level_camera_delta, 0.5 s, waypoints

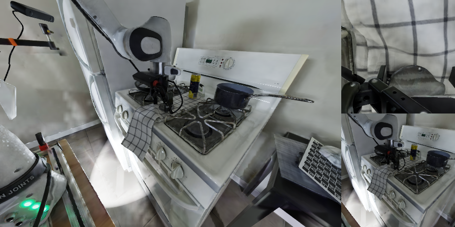R -40 270 483, 0 100 0, -66 0 76, 87. Camera 282, 2 53 85, 100 -4 0

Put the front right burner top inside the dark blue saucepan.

R505506504500500500481
